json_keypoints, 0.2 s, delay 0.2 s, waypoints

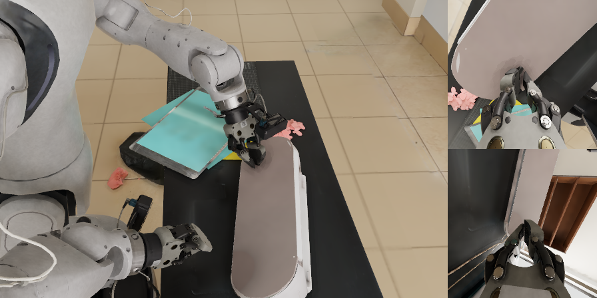R 277 -257 125, 84 30 -46, 43 15 89, 0. L 429 -33 82, 26 -48 -84, -88 -48 0, 0. Camera 220 -718 808, 14 71 -69, 98 -19 0
{"right": {"points": [176.0, -292.7, 179.2, 272.4, -258.3, 115.7, 280.9, -255.2, 133.5]}, "left": {"points": [397.9, 24.3, 183.1, 420.3, -37.7, 82.4, 437.9, -28.2, 82.4]}}

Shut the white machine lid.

{"right": {"points": [175.9, -292.2, 179.1, 259.0, -262.5, 88.0, 294.1, -249.9, 161.0]}, "left": {"points": [383.7, 39.7, 225.5, 389.6, -30.5, 124.2, 439.8, -2.9, 124.1]}}
